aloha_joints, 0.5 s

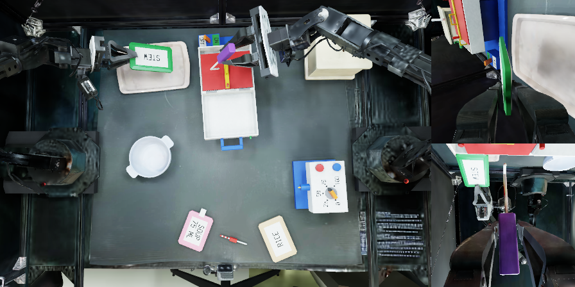R joints -45 10 14 -109 -47 -97, 242 -6 218, -12 86 -50, -99 -15 -2, 20. L joints 83 5 48 100 -61 46, 286 247 116, 7 -87 -49, -5 48 -87, 9. Camera -9 5 871, 7 2 -100, -1 -100 -2
[1.444, 0.081, 0.831, 1.749, -1.062, 0.810, 0.15, -0.794, 0.168, 0.250, -1.900, -0.822, -1.698, 0.32]

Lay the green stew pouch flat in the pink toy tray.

[1.460, 0.130, 0.853, 1.715, -1.035, 0.912, 0.00, -0.797, 0.181, 0.247, -1.899, -0.819, -1.699, 0.00]
